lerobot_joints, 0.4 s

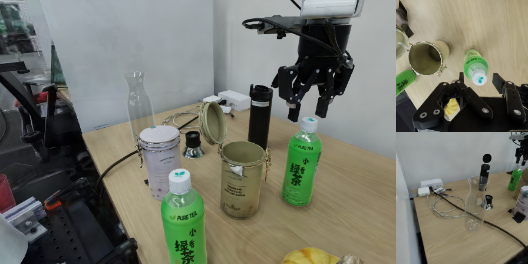R joints 5 21 -31 -110 14 127 84, 558 -248 217, -2 2 -100, 88 -47 -3, 60. Camera 126 -414 394, 58 68 -44, 74 -67 -5
{"j1.pos": 4.7, "j2.pos": 21.3, "j3.pos": -31.3, "j4.pos": -110.0, "j5.pos": 13.9, "j6.pos": 126.6, "j7.pos": 83.6, "grip.pos": 67}

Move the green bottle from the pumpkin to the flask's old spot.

{"j1.pos": 4.5, "j2.pos": 22.7, "j3.pos": -30.9, "j4.pos": -111.3, "j5.pos": 14.8, "j6.pos": 130.6, "j7.pos": 82.9, "grip.pos": 63}
